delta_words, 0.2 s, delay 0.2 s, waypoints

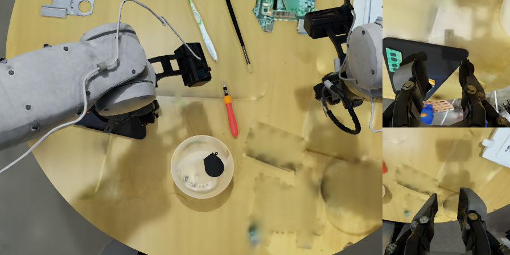R 248 720 145, 0 100 0, 98 0 20, 28. L -81 758 140, 5 100 2, 32 1 -95, 41. Camera 851, 0 99 12, 100 0 0

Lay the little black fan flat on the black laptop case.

R right 0 tipaway 0 open 1 L right 66 up 4 near 67 tipaway 1 ccw 9 tipright 3 open 15
